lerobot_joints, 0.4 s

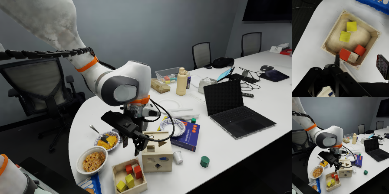R joints -12 2 -19 -152 -6 139 -15, 296 -197 198, -26 7 -96, 25 97 1, 62. Camera 23 -415 646, 77 38 -51, 42 -91 -5
{"j1.pos": -12.0, "j2.pos": 1.8, "j3.pos": -19.5, "j4.pos": -151.5, "j5.pos": -5.9, "j6.pos": 139.2, "j7.pos": -14.6, "grip.pos": 71}

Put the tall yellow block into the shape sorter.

{"j1.pos": -13.8, "j2.pos": 9.8, "j3.pos": -19.7, "j4.pos": -155.6, "j5.pos": 1.3, "j6.pos": 151.8, "j7.pos": -13.8, "grip.pos": 65}
